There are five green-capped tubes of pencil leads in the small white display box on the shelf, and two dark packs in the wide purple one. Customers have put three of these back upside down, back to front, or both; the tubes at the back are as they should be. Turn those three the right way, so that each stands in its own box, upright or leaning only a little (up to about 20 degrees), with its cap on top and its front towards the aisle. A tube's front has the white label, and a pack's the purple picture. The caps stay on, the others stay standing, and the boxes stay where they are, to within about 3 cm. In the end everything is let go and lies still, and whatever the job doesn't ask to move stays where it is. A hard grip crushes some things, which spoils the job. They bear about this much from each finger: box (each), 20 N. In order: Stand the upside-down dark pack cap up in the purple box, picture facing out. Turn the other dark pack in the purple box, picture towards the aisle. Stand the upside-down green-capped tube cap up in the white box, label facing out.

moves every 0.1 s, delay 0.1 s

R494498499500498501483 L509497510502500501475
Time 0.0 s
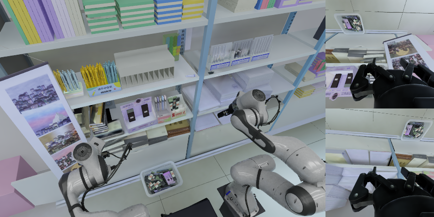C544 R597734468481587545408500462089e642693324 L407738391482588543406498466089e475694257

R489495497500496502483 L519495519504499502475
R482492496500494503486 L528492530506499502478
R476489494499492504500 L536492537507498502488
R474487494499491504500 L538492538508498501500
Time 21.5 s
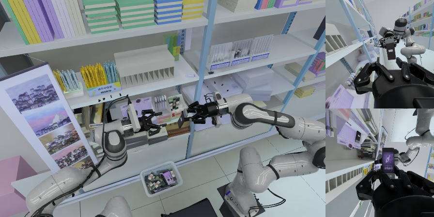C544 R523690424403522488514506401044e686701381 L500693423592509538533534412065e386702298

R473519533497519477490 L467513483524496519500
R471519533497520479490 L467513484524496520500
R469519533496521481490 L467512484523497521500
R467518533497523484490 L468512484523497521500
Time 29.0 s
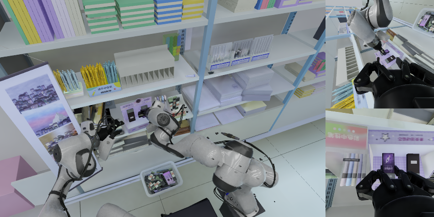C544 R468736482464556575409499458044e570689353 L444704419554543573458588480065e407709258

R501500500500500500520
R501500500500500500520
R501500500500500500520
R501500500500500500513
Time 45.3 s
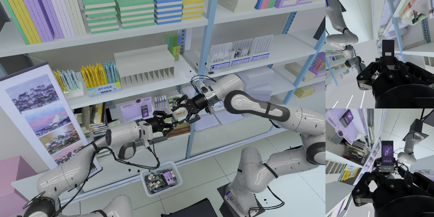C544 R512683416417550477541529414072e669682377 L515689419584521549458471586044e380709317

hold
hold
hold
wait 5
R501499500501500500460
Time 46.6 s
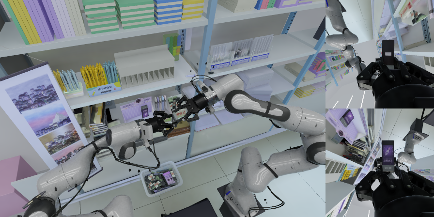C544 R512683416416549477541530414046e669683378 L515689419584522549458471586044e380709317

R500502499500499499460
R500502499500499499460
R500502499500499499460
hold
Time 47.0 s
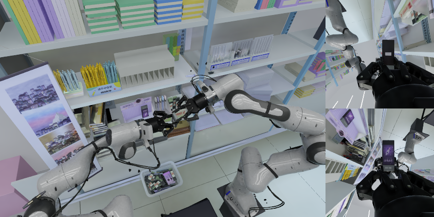C544 R513683416416549477541530414044e669683378 L515689419584522549458471586044e380709317

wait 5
L499498500
L499498500
L499498500
L499498500
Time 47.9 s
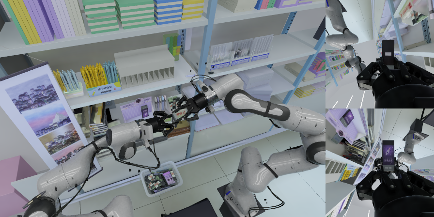C544 R513683416416550476542530414044e669682378 L515690419584522549458471586044e380709317

L499498500
L499498500
L499498500
L499498500
L499498500
L499498500
L499498500
L499498500500500500521
L499498500500500500521
L499499500500500500521
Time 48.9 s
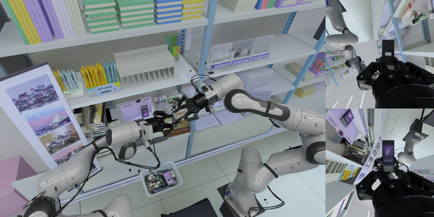C544 R513683416417550476542530414044e669682378 L515689419584522549458471586047e380709317

L499500500500500500514
R501499504 L501502499
R502497505 L501503498
R502497505 L501503498
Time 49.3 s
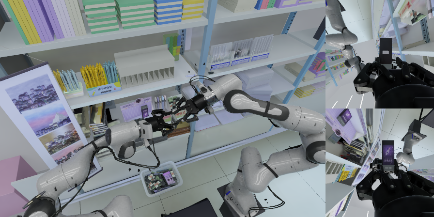C544 R512684415417551475544529415044e668682378 L515688420584521550457471585065e380709317

R502497505 L501503498
R502497505 L501503498
R502497505 L501503498
R502497504 L502503498
R502497503 L502504497
R501497502 L491501491499501501492
R501498501 L480498484499501501492
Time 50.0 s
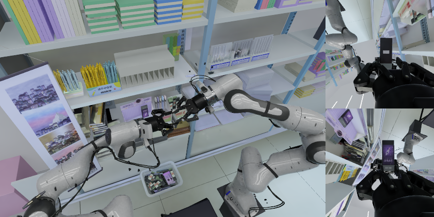C544 R512683416417550476543529415044e668682378 L515688420584521550457471585064e380710316

R493502504499506499490 L465498481496498499494
R486507508498511498490 L453500480492496497500
R483510509498513497490 L454503481491495496500
R476516513498517495490 L455509482486493494500
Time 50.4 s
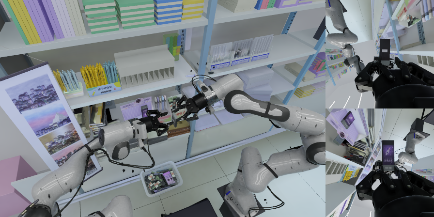C544 R512683417416550479538528412044e668682376 L506686418583522551454474585057e377716311

R470520517497521494490 L457512483483491493500
R465522521497525494490 L457515486480489492500
R462524523496527494490 L456516488479487491500
R462524524496528495490 L455516489479486490500
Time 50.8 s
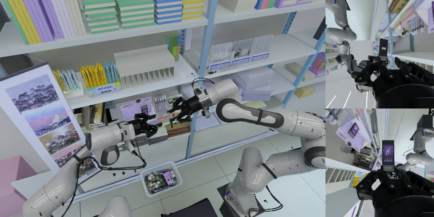C544 R505687421416553495521524405044e661678371 L492688415579525556445491583057e376723298

R462524525496528496490 L456517489479486490500e518507441
R463523525496528498490 L456517490479486489500e522504442
R463522525496528499490 L456517490479486489500
R463521524496528500490 L456517491479485489500
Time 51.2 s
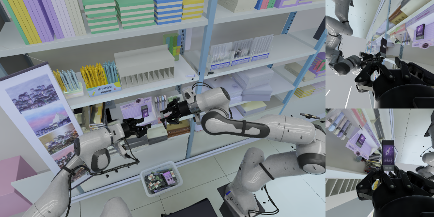C544 R495694428419556516495521402044e649673363 L477691414573529561433514573057e379726283

R463520524496527501490 L457516492480485488500
R462518524496527503490 L458515492481485487500
R461516525496527504490 L459515492481485487500e533495456
R460515525497527505490 L458515492481484486500e536491457
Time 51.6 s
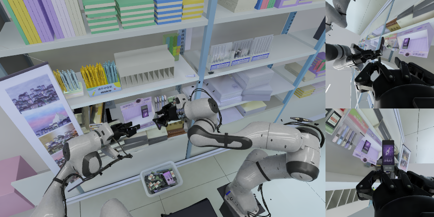C544 R486701434426557536468518407043e634671355 L463694414567533567425535557057e386727271

R460514525497527506490 L457515493481484487500
R460513524497526507490 L456516495482483487500
R461512524498526508490 L456516497482483487500
R462511523499526510490 L456515499482482486500e541478472
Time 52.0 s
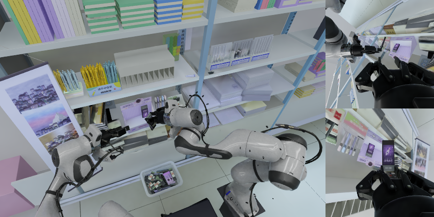C544 R476707440436555554443515419043e615673348 L449697411560536572424553537057e395727260

R463510523500527510490 L454516500482482486500e541473475
R465509522502527510490 L452516501483482485500
R466509522503527510490 L450517502483481486500
R467510525504526509490 L454516502484483486500
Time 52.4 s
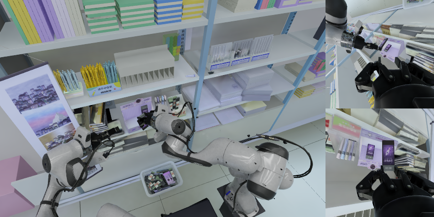C544 R466713447446550568424507435043e596680342 L436700410552538576428568515057e404724252

R467510528504525509490 L459515502486485487500
R473506524504519508490 L470512503489489490500
R475503524503514506490 L482509504493493493500e516479499
R478500522501508504490 L491507504495497496500
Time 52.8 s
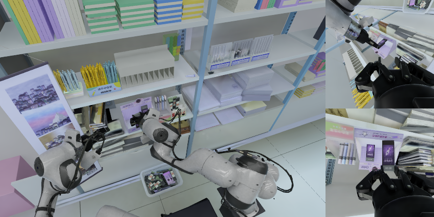C544 R458718455459544580412503453043e578692337 L425702410545541579436577497057e411720249

R480498520500505504490e473512513 L495506504496499498500
R482496516499503504490 L497505503497499499500
R483495513498502503490 L497504503
R484494510498501503490 L498503502
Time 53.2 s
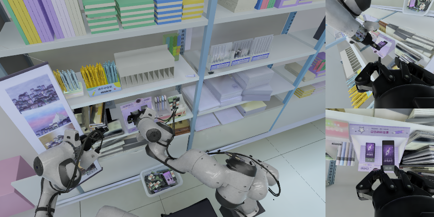C544 R455720462463542583409503458043e570696339 L423703410545542579437578494057e413718249

R485495507 L498503502
R486495506 L498502501
R486495505
R486495504
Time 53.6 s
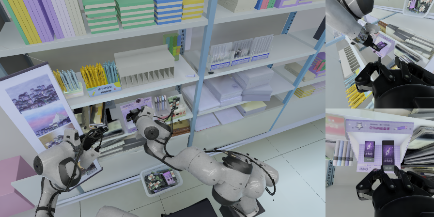C544 R453720466464542583409503459043e568697342 L423704411545543578439579491057e414716249

R486495505
R488495502
R489494500498499502490
R490493497498499503490
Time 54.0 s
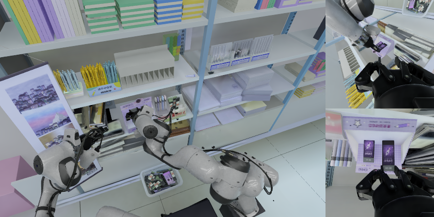C544 R452721468464542583409503459043e566697344 L423704411544544578438578492057e414715249

R490493496498499503490
R490493496498499503490
R491493496498499503490
R492494497
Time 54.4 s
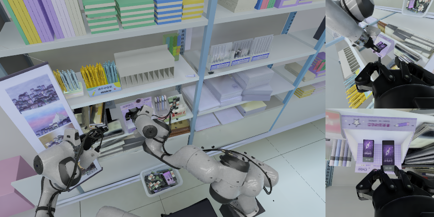C544 R451720468464542583409502459043e566697344 L423704411544544578438578492057e414715249

R495497498
R497499499
hold
hold
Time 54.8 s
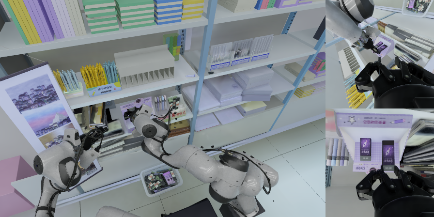C544 R449719468462542583409500459044e565697345 L423704411544544578438578492057e414715249

R501501499
hold
hold
hold
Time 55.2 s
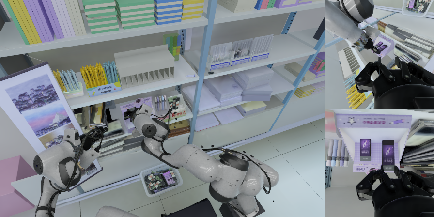C544 R449719468463542582409499459044e565697345 L423704411544544578438578492057e414715249

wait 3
R499507504498500498490
R497513509496500497490
R496514510496500498490
R494513513495500498490
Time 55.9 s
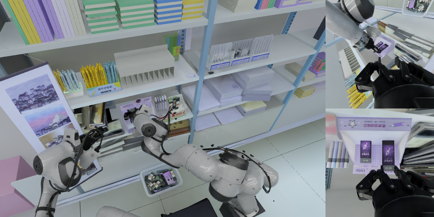C544 R449722468464545582409500459044e565697346 L423704410544543578438578492057e414716249

R494511512496500499490
R494509511496500499490
R495508509496499499490
R495507508496499499490
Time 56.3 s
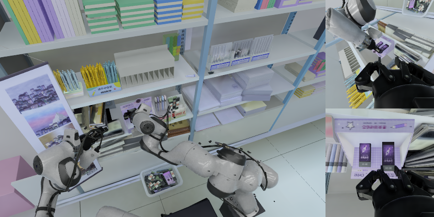C544 R448725471464549580408499460044e564696350 L423704411545543578438578492057e414716249

R496508505
R497509503
R498508502
R499506502
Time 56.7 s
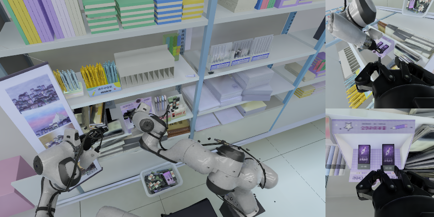C544 R448728472464551578409499459044e563695352 L423704411545544578438578492057e414716249

R499504502
R500502503
R500502504
R500502504
R500502503
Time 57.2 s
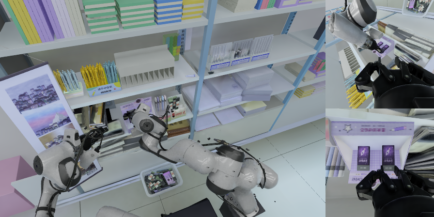C544 R447729472464552578409499459044e563695352 L423704411545544578438578492057e414716249

R500501502
hold
hold
hold
R499500501501500500520
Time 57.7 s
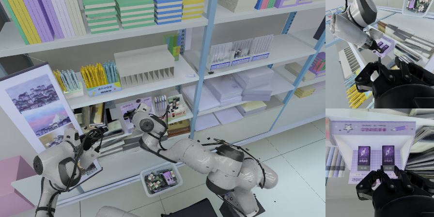C544 R448729472464552578409499459044e563695353 L423704410545543578438578492057e414716249

R499500501501500500520
R499500500501500500520
R499499500501500500513
hold
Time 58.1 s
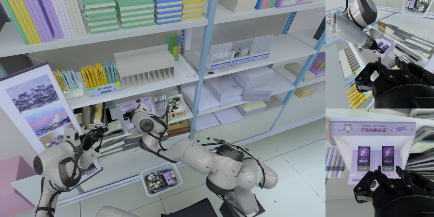C544 R447729472464552578409499459061e563695353 L423704410545543578438578492057e414716249

hold
hold
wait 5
R505493493
R509488484
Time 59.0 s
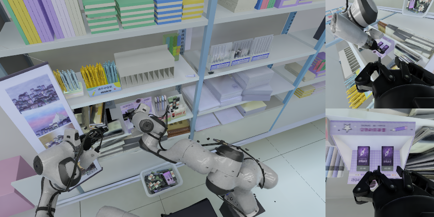C544 R447729472464551578409499459063e563695352 L423704411545543578438578492057e414716249

R515484470
R521486459
R523494462
R528500461497502499477
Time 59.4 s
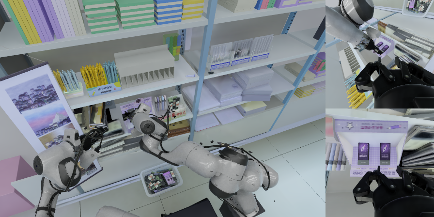C544 R448722466462549579410499457063e566695348 L423704410545543578438578492057e414716249

R531504462497503499477
R534505461497503499480
R543505469498503499490
R552505479498503499500
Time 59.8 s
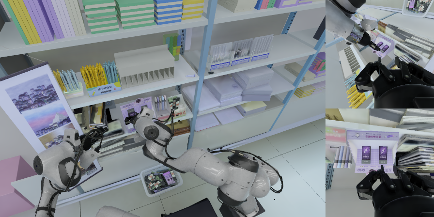C544 R453719454462549578410499457040e574693340 L423704411545543578438578492057e414716249

R555506490498504499500
R557508503498503499500
R557510512498502499500
R556511518
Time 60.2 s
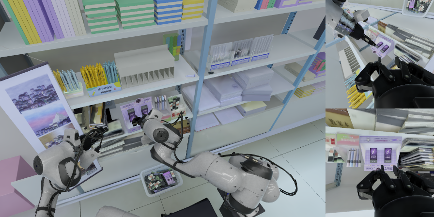C544 R465717451463549579409498459039e583692333 L423704411545543578438578492057e414716249

R555512520
R553513519498500498500
R551515518497500497500
R550516517497499497500
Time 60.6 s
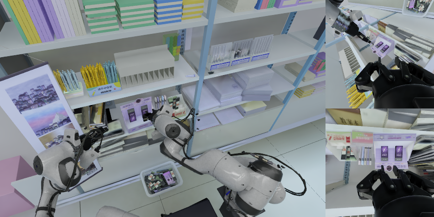C544 R480714458465547581408499461039e590690331 L423704411545543578438578492057e414716249

R549516517496498498500
R548518516496498498500
R548519516496498498500
R547521516496498497500
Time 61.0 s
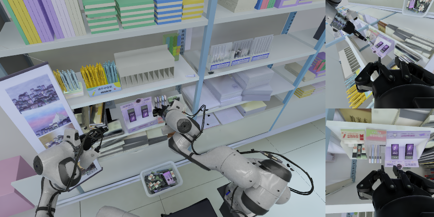C544 R494711465466547582407499462040e596687330 L423704411545543578438578492057e414716249

R546521516496498497500
R545521517496498497500
R545521517496497498500
R544522517495497498500
